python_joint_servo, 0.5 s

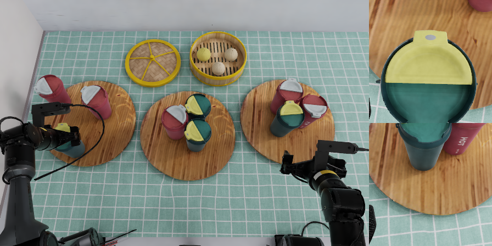R joints -5 46 -41 -1 49 1, 229 -316 223, 67 -10 -74, -9 -99 5, 99. L joints 18 77 -62 -5 60 12, 290 390 172, 35 5 -94, 15 -99 1, 99. Camera 6 1 969, 39 2 -92, 2 -100 -1
right.servo_j([-0.085, 0.800, -0.717, -0.017, 0.854, 0.021])
right.gripper.move(0.099)
left.servo_j([0.312, 1.350, -1.081, -0.083, 1.042, 0.214])
left.gripper.move(0.099)

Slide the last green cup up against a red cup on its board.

right.gripper.move(0.100)
left.servo_j([0.315, 1.394, -1.012, -0.093, 0.918, 0.244])
left.gripper.move(0.100)
